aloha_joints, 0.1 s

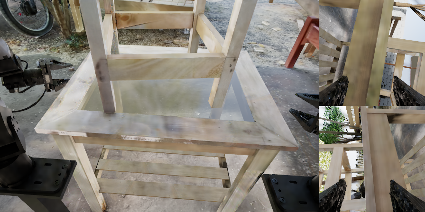R joints -50 124 32 22 -84 21, 290 -391 -2, 78 62 -12, -11 -6 -99, 59. L joints 33 138 68 -7 80 -18, 408 376 -14, 57 -81 -17, 16 -9 98, 59. Camera -185 12 388, 74 4 -67, 7 -100 2
[0.576, 2.402, 1.190, -0.128, 1.390, -0.313, 0.63, -0.865, 2.167, 0.561, 0.386, -1.464, 0.371, 0.63]

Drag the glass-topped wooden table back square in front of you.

[0.639, 2.420, 1.230, -0.100, 1.431, -0.291, 0.64, -0.896, 2.160, 0.577, 0.388, -1.459, 0.377, 0.63]
